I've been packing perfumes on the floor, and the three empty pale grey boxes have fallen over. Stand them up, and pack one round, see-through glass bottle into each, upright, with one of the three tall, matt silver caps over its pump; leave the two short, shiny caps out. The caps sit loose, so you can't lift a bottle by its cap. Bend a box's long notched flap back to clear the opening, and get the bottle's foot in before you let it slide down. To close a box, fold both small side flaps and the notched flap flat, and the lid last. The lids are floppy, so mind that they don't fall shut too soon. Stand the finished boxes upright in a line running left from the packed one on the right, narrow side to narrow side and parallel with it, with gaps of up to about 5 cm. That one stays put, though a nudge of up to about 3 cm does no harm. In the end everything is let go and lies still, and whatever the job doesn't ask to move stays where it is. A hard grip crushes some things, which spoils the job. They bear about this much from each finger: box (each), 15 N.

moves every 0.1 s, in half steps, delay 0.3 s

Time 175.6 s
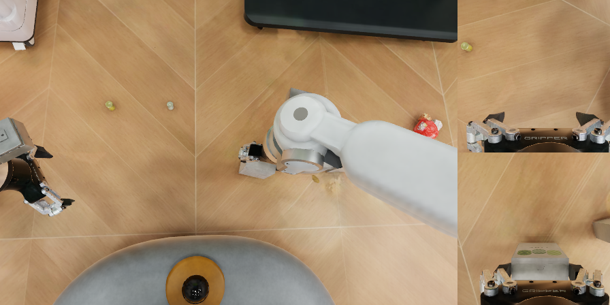C576 R539668280498600500599502484074e601545231 L436651268511599507549501413101e395494238

R541504513501484498500e512468517
R544504510500486497500e509464523
R537502512500488497500
R524506509
R513512506
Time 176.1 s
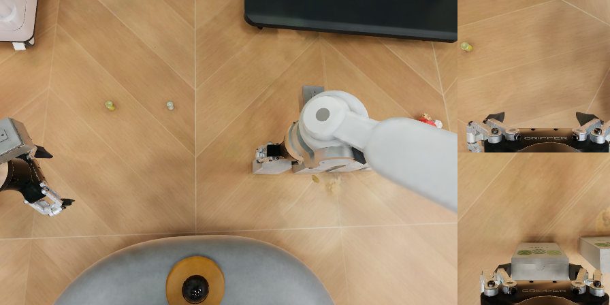C576 R550669282498600500600502500074e604540232 L436651268511599507549501413101e395494238

R507514504e489486520
R503516500e487482523
R509512505
R509512508
R506510505
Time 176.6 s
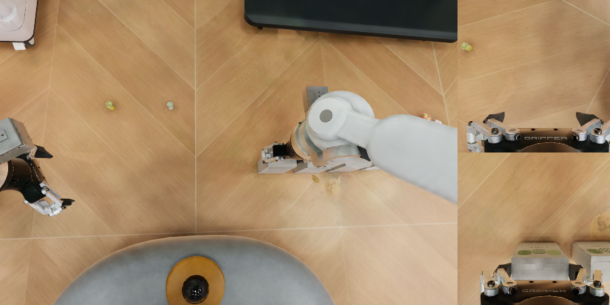C576 R552672283499600500600501503074e603537235 L436651268511599507549501413101e395494238

R504504501e493490512
Re495488512
R504500501501498498514
R502500501501498498514
R502498501500498500511
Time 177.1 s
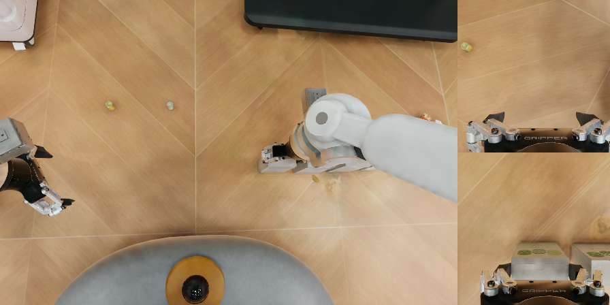C576 R553674283499600500600501503074e601536237 L436651268511599507549501413101e395494238

hold
hold
hold
hold
hold
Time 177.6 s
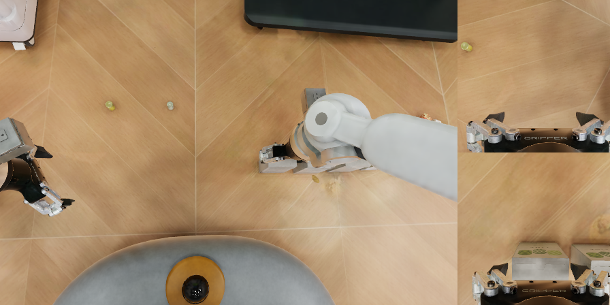C576 R553674283499600500600501504087e602534238 L436651268511599507549501413101e395494238

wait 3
R500460500
R500418500
R514400501502500501515
R527404499502500501515
R547412490500500500511
R553416489e560428477
R560416487e558424473
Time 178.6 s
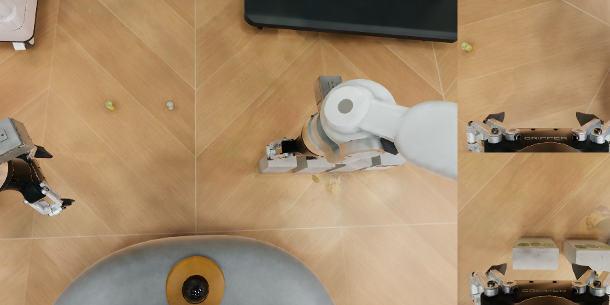C576 R557657282500600500600500504098e611525236 L436651268511599507549501413101e395494238

R563418487
R564418485
R561418486
R538450492
R511482499e508480494
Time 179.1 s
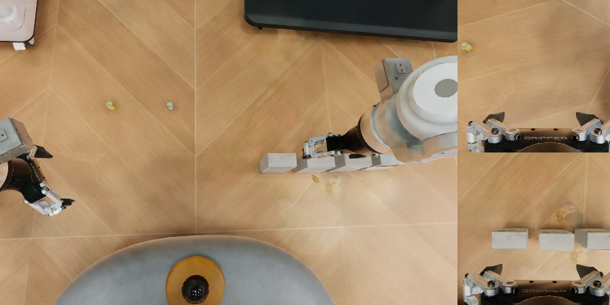C576 R571637279499600500600501504101e624511229 L436651268511599507549501413101e395494238

Re498490506
hold
hold
R496500502
hold
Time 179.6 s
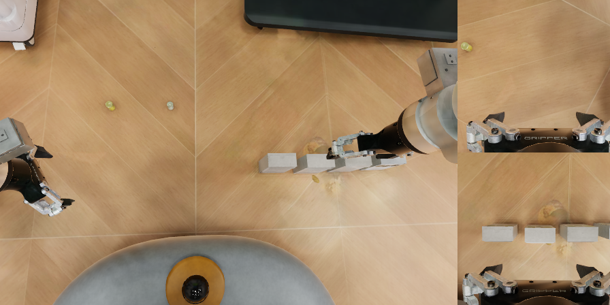C576 R576630278500600500600500504101e629505224 L436651268511599507549501413101e395494238

hold
hold
hold
hold
hold
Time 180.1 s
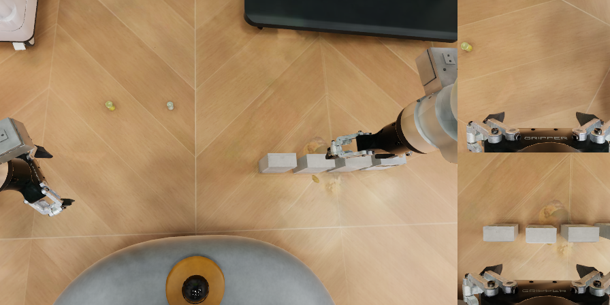C576 R576630278499600500600501504101e629505224 L436651268511599507549501413101e395494238

hold
hold
hold
hold
hold
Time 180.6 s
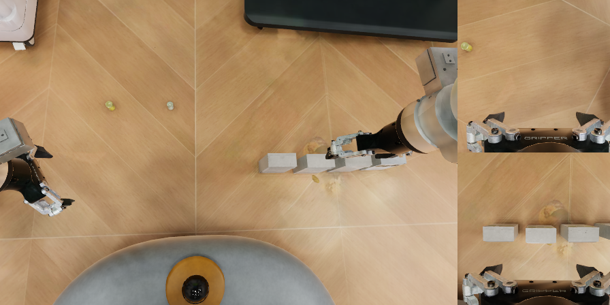C576 R576630278499600500600501504101e629505224 L436651268511599507549501413101e395494238

hold
hold
hold
hold
hold
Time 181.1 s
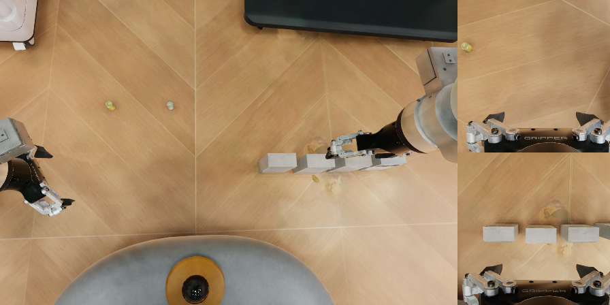C576 R576630278499600500600501504101e629505224 L436651268511599507549501413101e395494238

done
